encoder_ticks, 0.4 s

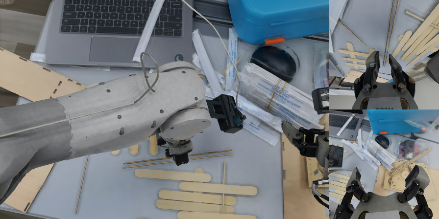R joints -99 -79 94 -128 -77 -5 66, 454 -235 144, 81 13 -58, 16 -99 0, 126. L joints 10 -85 20 -68 5 -12 -64, 425 14 40, 0 0 -100, -96 -28 0, 24. Camera 116 29 1023, 37 1 -93, 2 -100 0
920,1152,3114,594,1172,1994,2800,126,2166,1084,2272,1276,2102,1916,1315,24

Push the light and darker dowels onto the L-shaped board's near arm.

920,1152,3114,594,1172,1994,2800,126,2159,1075,2287,1261,2133,1860,1332,24
